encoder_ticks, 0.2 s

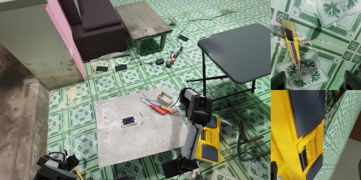R joints -27 140 93 -76 53 28, 241 -476 -2, -65 -56 -51, -25 -48 84, 98. L joints 55 114 53 -30 4 28, 180 443 -70, 5 -4 -100, 46 -89 6, 72. Camera 77 51 893, 49 -13 -86, -26 -96 0
1745,3637,3102,1187,2645,2363,98,2671,3343,2656,1708,2088,2362,72

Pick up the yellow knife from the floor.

1738,3671,3120,1205,2695,2404,98,2722,3510,2741,1772,2038,2360,66
